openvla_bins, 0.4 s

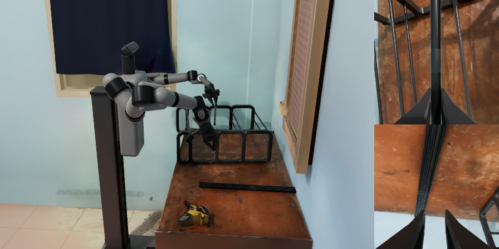R 123 109 1699, 34 87 36, -10 -34 93, 22. L 168 -107 2142, 28 95 -14, -93 30 20, 10. Camera 893, 0 -94 -34

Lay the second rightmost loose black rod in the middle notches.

132 175 131 128 151 137 67 124 132 149 129 118 123 0
